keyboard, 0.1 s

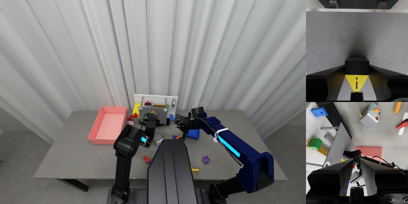R 153 698 458, -55 73 40, -37 21 -90, 14. L -12 780 589, 11 25 96, -99 2 11, 40. Camera 996, -1 72 70, 100 1 0

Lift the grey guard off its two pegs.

L> x40
